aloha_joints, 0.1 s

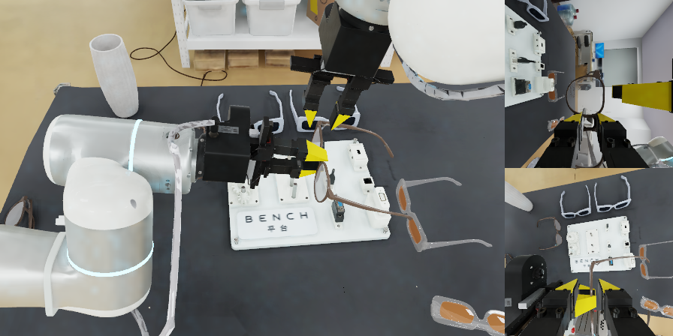R joints 56 -35 -22 106 -18 27 50, 555 -71 275, 3 17 -99, -2 -99 -17, 28. L joints 36 -58 -43 131 -15 85 23, 515 -64 228, 1 -99 -14, -1 -14 99, 19. Camera 110 35 685, 65 -1 -76, -1 -100 0
[0.624, -1.015, -0.750, 2.288, -0.269, 1.489, 0.395, 0.22, 0.982, -0.615, -0.377, 1.849, -0.312, 0.467, 0.864, 0.33]

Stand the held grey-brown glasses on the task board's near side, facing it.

[0.624, -1.015, -0.750, 2.288, -0.269, 1.489, 0.395, 0.00, 0.963, -0.619, -0.381, 1.885, -0.303, 0.519, 0.871, 0.24]
